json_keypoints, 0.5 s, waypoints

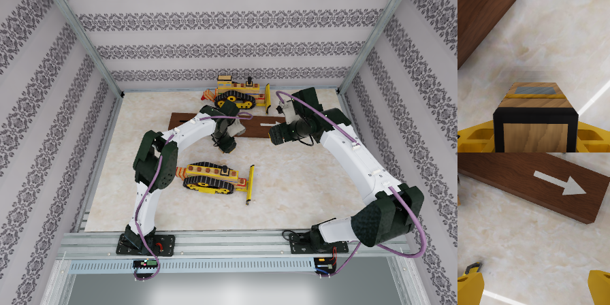R 341 -194 203, 48 17 -86, 34 -94 0, 77. L 383 17 51, 16 -17 -97, -77 -63 -1, 31. Camera -102 2 848, 49 1 -87, -1 -100 -1
{"right": {"points": [284.1, -214.8, 306.3, 324.7, -148.7, 202.6, 357.8, -240.2, 202.9]}, "left": {"points": [364.6, 37.6, 168.2, 363.6, 0.9, 51.1, 403.0, 33.4, 51.7]}}

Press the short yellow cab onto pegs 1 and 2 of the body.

{"right": {"points": [284.1, -214.7, 306.2, 324.6, -148.5, 202.5, 357.8, -240.2, 202.8]}, "left": {"points": [321.2, 90.6, 272.1, 322.6, 64.5, 154.6, 341.4, 71.3, 155.0]}}
